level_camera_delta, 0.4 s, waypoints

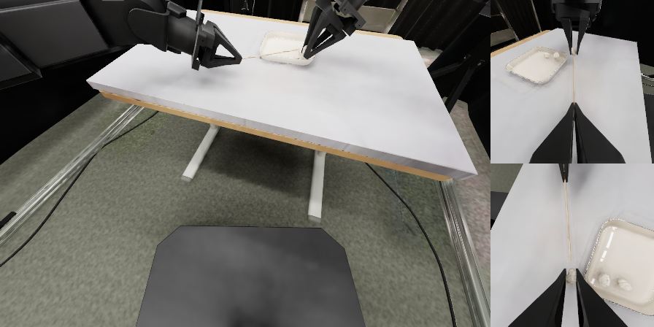R 145 176 402, -47 88 -6, -9 2 100, 14. L -18 180 377, 88 44 15, 17 -1 -99, 1. Base. Camera 226, 1 86 51, 100 -1 0

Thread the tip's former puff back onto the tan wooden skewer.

R495497498501498500494 L500500500500501501499 B500500500
